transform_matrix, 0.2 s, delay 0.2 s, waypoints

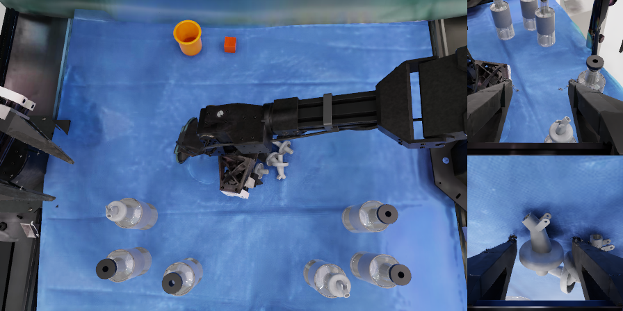R -10 -23 14, -17 -39 -90, 97 -25 -7, 42. L -75 236 298, -32 -89 -33, -93 36 -6, 42. Camera -142 5 680, 24 4 -97, 1 -100 -4
right matrix: 0.198 0.966 -0.167 -0.010 0.885 -0.249 -0.394 -0.023 -0.422 -0.069 -0.904 0.014; gripper: 0.042
left matrix: -0.172 -0.931 -0.323 -0.075 -0.292 0.361 -0.886 0.236 0.941 -0.058 -0.334 0.298; gripper: 0.042

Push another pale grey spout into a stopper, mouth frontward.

right matrix: 0.197 0.966 -0.169 -0.012 0.892 -0.248 -0.377 -0.022 -0.406 -0.076 -0.911 0.021; gripper: 0.044
left matrix: -0.173 -0.930 -0.325 -0.075 -0.298 0.363 -0.883 0.235 0.939 -0.056 -0.340 0.298; gripper: 0.043
